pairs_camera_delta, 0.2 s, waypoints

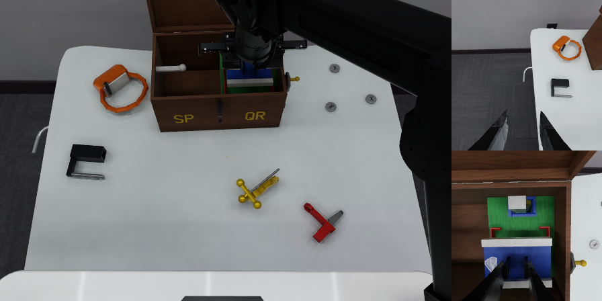R 42 -154 683, -1 9 100, 100 -3 1, 25. L -382 2 495, 0 -34 94, 100 1 0, 33. Camera 691, 0 -43 -90

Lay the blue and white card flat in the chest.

R: position x=+1 y=+1 z=+11 rotation rx=+0.5 ry=-0.2 rz=+0.2 grip=-11 | L: position x=+0 y=+0 z=+0 grip=+1
